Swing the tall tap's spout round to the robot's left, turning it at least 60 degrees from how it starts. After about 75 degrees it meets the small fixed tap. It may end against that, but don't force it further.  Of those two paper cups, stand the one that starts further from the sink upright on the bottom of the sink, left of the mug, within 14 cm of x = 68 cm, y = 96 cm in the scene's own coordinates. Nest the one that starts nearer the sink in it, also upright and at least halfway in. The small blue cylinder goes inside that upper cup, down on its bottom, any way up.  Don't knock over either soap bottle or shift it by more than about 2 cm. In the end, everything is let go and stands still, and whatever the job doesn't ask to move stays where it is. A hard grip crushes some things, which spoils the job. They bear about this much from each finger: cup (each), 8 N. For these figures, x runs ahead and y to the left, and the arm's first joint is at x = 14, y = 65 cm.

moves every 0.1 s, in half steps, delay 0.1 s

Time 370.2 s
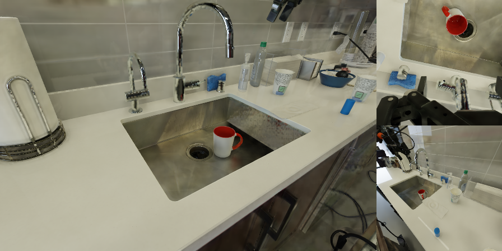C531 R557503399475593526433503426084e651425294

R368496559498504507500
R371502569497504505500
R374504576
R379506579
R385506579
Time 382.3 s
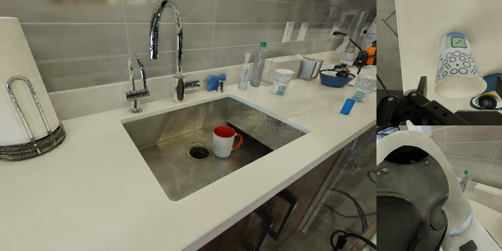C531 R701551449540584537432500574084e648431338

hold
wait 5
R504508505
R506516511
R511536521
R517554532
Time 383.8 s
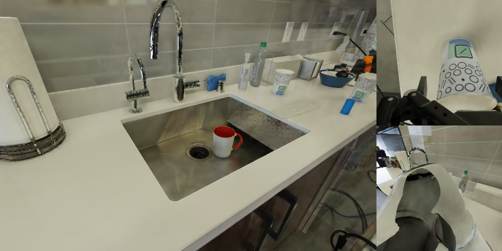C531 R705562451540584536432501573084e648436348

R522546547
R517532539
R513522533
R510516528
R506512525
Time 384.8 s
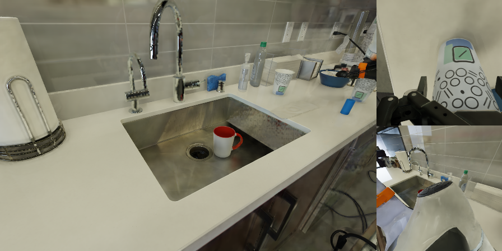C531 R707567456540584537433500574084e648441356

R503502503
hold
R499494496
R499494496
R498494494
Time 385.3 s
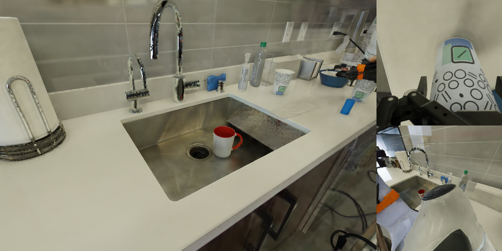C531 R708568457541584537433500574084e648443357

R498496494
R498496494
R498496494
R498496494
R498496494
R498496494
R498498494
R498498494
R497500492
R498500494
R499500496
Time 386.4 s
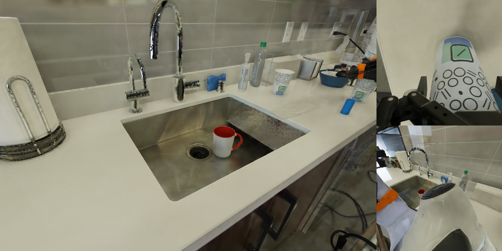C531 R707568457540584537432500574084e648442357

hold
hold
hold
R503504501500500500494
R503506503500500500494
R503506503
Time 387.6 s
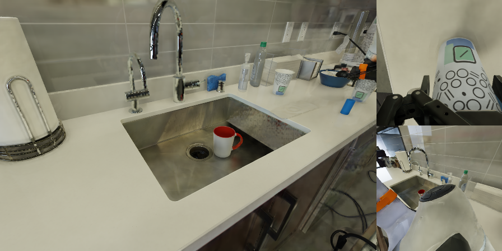C531 R709568457540584537432500573078e649442356

R511454520
R501436508
R493422498
R489428493
R487444487
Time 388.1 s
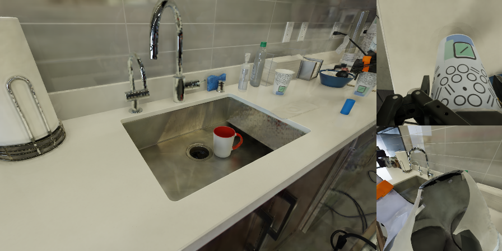C531 R709557459540583538431500573078e651439351

R489468485
R493490485
R496502489
R497506492
R499504496
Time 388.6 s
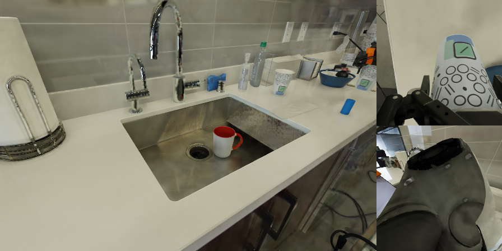C531 R708553457540583538431500573078e651435346

hold
hold
hold
hold
hold
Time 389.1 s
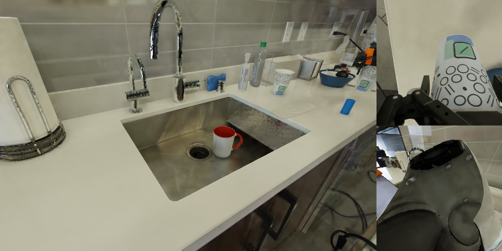C531 R708554457540584537432500574078e651435346

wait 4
R489498499500496500500
R478496499500492500500
R446490491500484500500
R418486483500474500500
R376480470500462500500
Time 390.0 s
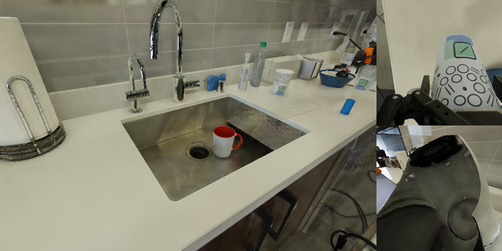C531 R703553457538584538429501570078e650434344

R346474463502452499500
R325468456503446501500
R316466450503444503500
R316468448503442503500
R315472446503442503500
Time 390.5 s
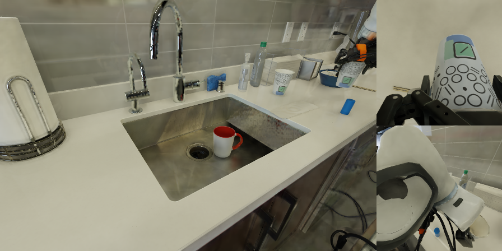C531 R674548453526584548411502545078e648429333

R317478446503444503500
R318484447501446504500
R318490447501454504500
R316494450501462504500
R317500452503468503500
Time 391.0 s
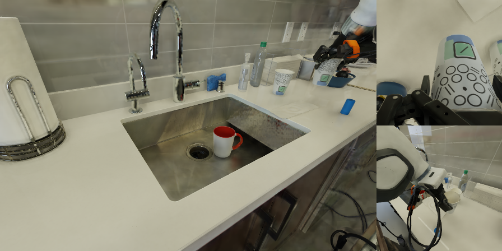C531 R640545445510584553401502515078e645426323

R320506453503472503500
R323512452501476504500
R326516453501478504500
R327518455501478504500
R325518456501480504500
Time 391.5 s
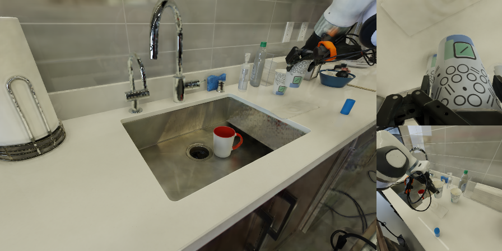C531 R603546436497584554400501493078e641425321

R326520459501480502500
R325522462501480502500
R321524463499476503500
R320528461499474503500
R321530457499472503500
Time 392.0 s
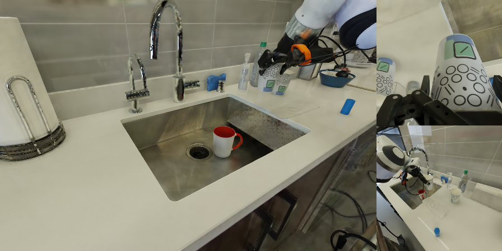C531 R574547427489584554403502478078e635426322

R320532453499472504500
R320532449499472504500
R321532446499472504500
R322534442499472503500
R323536439499472503500
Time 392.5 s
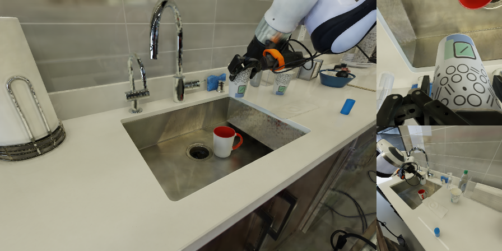C531 R543549414478584550409502458078e627428327

R323540433499468503500
R326544430497464503500
R335550425497456503500
R344556424498450501500
R355568426499446503500
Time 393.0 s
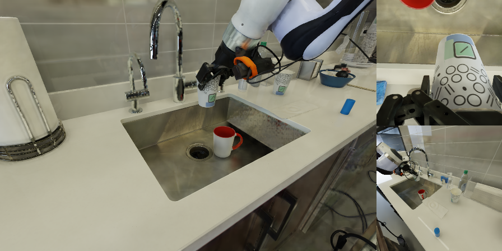C531 R512554397467584543424502436078e615434333

R362580428497442503500
R377604436497448505500
R387622441495454504500
R401654449495468504500
R411678456494482506500
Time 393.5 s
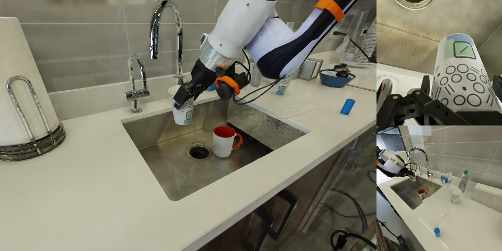C531 R496566387457584533443504418078e603444339

R430690467494492506500
R443696475493496504500
R458676482493498504500
R472652491493498504500
R482622496493500504500
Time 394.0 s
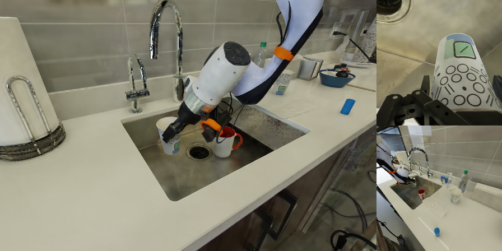C531 R488594382455584532447504416078e588461345

R490598495493500504500
R496580493492500503500
R501570489492500503500
R502556489492500501500
R504546486494500500500
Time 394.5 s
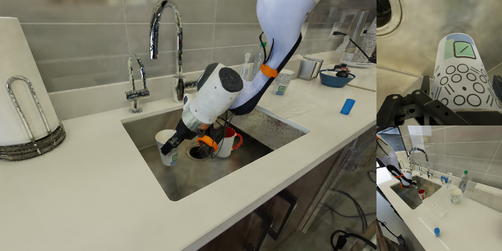C531 R486604383454583532447503415078e584470350

R504538486494500500500
R506534485494500500500
R508534485494500500500
R509536484494500500500
R508532485494500500500
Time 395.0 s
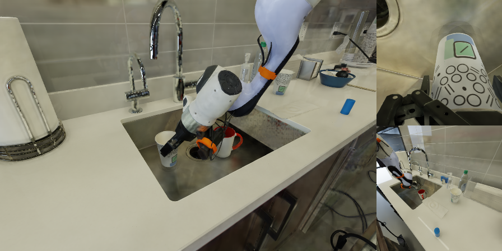C531 R486606383454583531447502415078e584472351

R504524488
R500512494
R497500497
R497494497
R499494498
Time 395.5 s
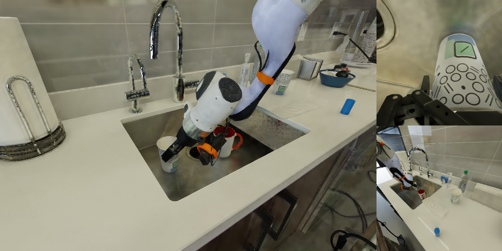C531 R486610382454584529446500416078e583474351

R502496499
R504498499
R504498501
R504498501
R504498501
R504498501
R504498501
R504498501
R504498501
R504498499
R504498499
R504496499
R504496499
R504498499500502500506
R504498499500502500506
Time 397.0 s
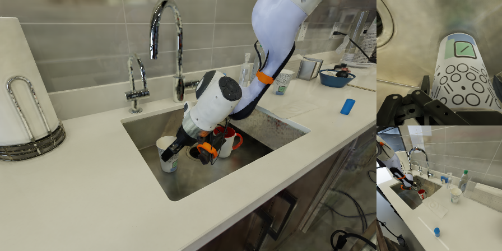C531 R486610382454584529447500415080e583474351

R509502495
R514506491
R525510485
R532512481
R544502475
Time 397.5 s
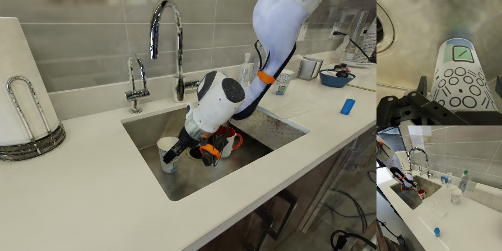C531 R489611379454584528447499415084e584473352

R553492469
R548458473
R540426480
R530394488504502501500
R525374492507502502500
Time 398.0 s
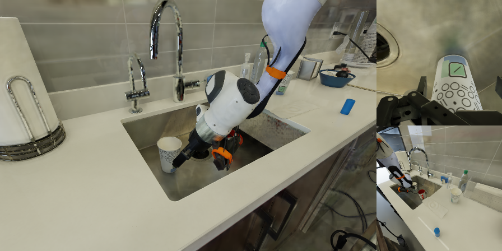C531 R497607374454585527448499415084e589466351

R520388491
R520414491
R517450494
R511480496
R506496498
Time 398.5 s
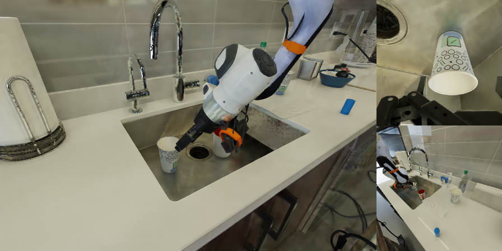C531 R500591373453583529446499416084e594454346

hold
R498504501
R494502502
R494502500
R496502499
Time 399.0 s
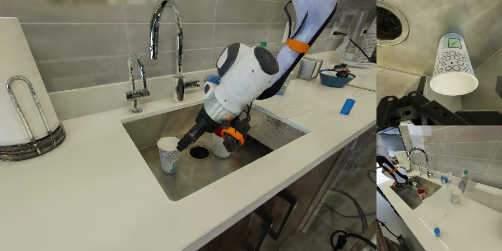C531 R500591373454584529446500416084e595453345

R496502501
hold
hold
hold
hold
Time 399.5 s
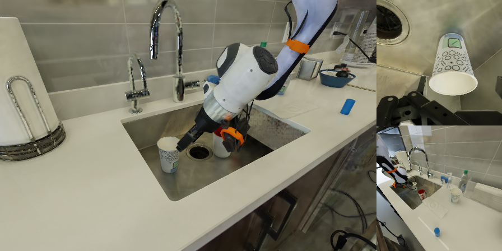C531 R500591373454584530447501415084e594453345

hold
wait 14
R503488501497508499500
R506476504495514497500
R511454509492524494500
R518432509490530491500
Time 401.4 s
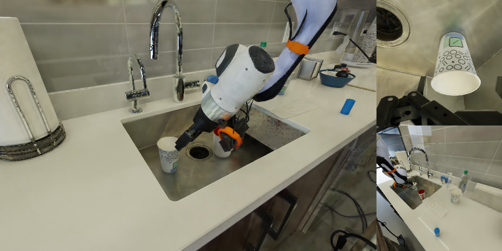C531 R499591375457585531441499419084e594452344

R528412507488534489500
R539400504488536489500
R553398506487540487500
R564402508489542485500
R572410507488542483500
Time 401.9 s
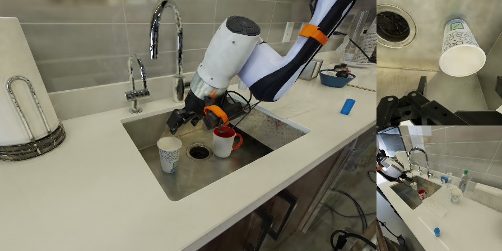C531 R498577379469589532422496437084e598445337

R575416509488544483500
R577422514485546482500
R578426518485546482500
R585428526487534485475
R592428534487520487475
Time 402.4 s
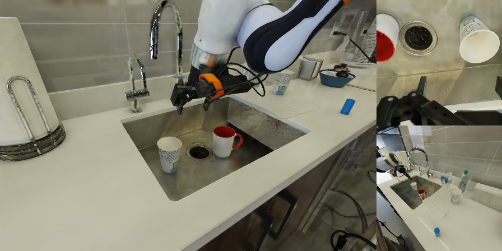C531 R507564383486595529407498462081e608437333

R619434553485510488478
R647440567484502489487
R672450573482500489500
R686458575482498489500
R692464564482496489500
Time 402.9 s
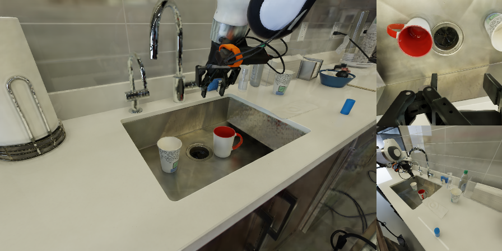C531 R528555398492598518406499466059e618432330

R692466556482496489500
R693468547484496491500
R694468542489496491500
R695468534492496494500
R694468525492496494500
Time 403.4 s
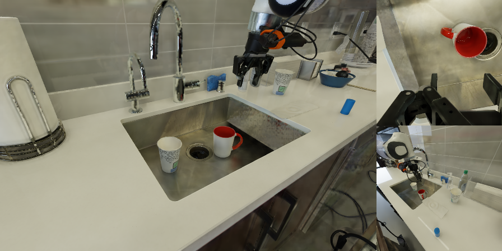C531 R561552412496600509406500465059e629428326

R695470516492496496500
R695470510492496496500
R694472506492496496500
R693474503492496496500
R692478499492496496500
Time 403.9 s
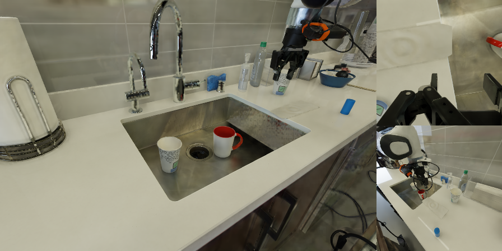C531 R596548419499600504407501463059e637426320

R690482495491496499500
R690488493493496498500
R689490491
R688496487
R687498484
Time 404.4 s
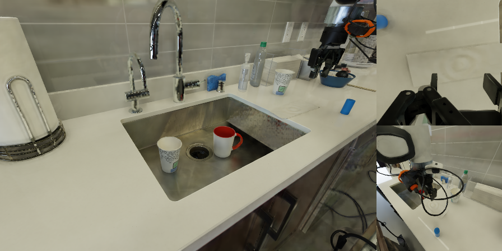C531 R632547423499600500407499462059e643425318

R677518480
R669536481
R636560484
R607582491
R568580496
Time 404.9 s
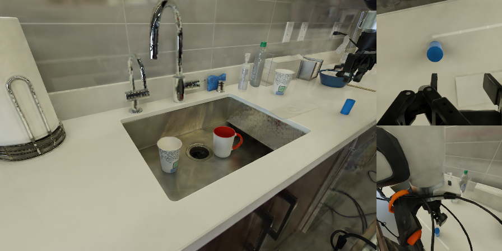C531 R661553421499600500407499462059e647425321

R540570501
R520544502
R509520503
R507504502
R505496503
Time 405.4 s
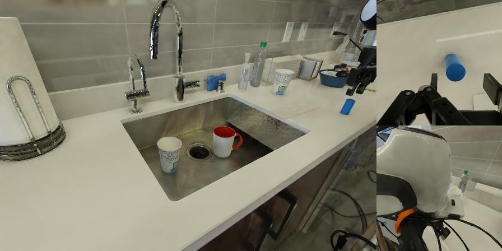C531 R665562421501600498408500461059e647427328

R505494503
R505494503
R506496500
R506496498
R503496497
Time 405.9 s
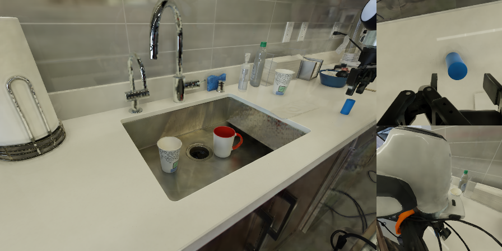C531 R666562421500600500408500461059e647427328

R499496496
R496498495
R496498495
R496498495
R496500495
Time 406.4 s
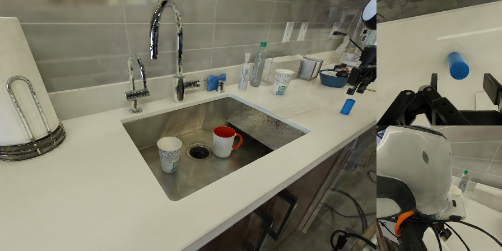C531 R666562421500600500408500461059e647427327

R496500495
R497500497
hold
hold
hold
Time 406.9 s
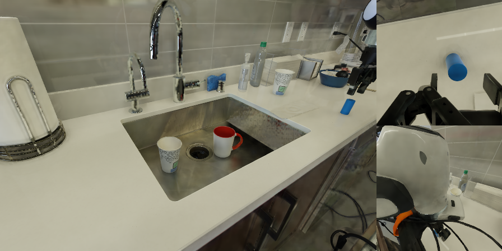C531 R666562421500600500408500461059e647427327

hold
R499510503
R499516503
R499534503
R499552503
R499556503
R499556504
R501540508
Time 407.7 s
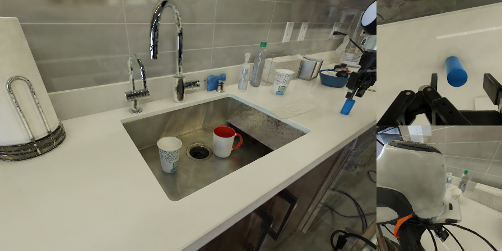C531 R666567420500600501408500461059e647427329

R501526510
R501516510
R501510510
R501510510
R501510510
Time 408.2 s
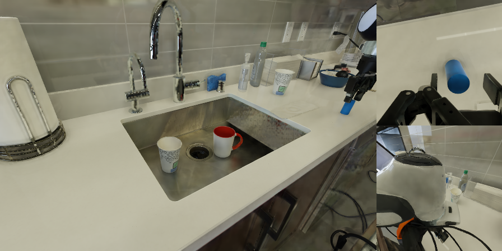C531 R666569420500600500408500461059e647428332

R501508510
R501506510
R503502508
R501500504
hold
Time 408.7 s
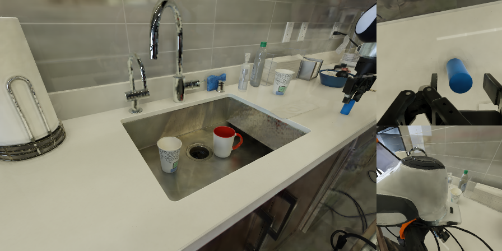C531 R666571421500600500408500461059e646429333

hold
R499498496
R499498496
R499498496
R499498496
R499498496
R499498496
R499498496
R499498496
R499498496
R499498496
R499498496
R499498496
R499498496
R499498496500500500460
R499496496500500500460
R499496496500500500460
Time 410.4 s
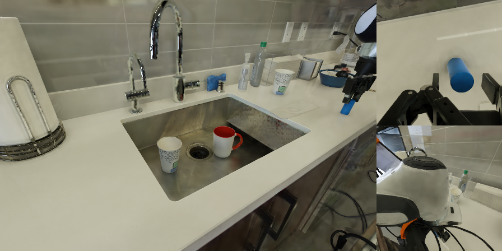C531 R666571421500600500408500461046e646429334

R499496496500500500460
R499498496500500500463
R501498496500500500471
R501498497500500500472
R502498499500500500472
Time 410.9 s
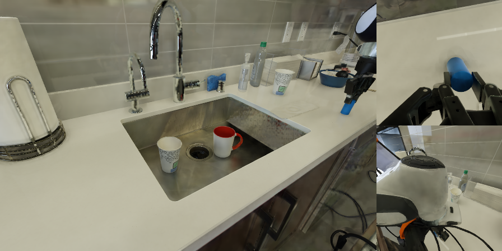C531 R666570421500600500408500461029e646429333

R502488499
R503478501
R499446504
R498416507
R486382526
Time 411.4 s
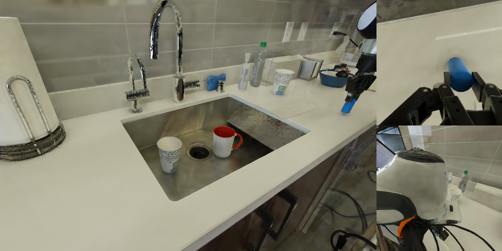C531 R665566420499600500408499461029e647428329

R475358546
R450362578
R431376603501504496490
R414408626498504494490
R406434639496504493490
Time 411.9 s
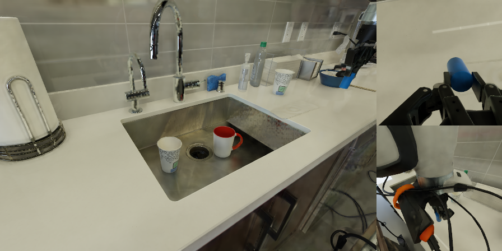C531 R654540431497600502409498459029e645426323

R400466654496506493490
R397488665496506495490
R396512672494506496490
R394526675494506496490
R404536661495506497490
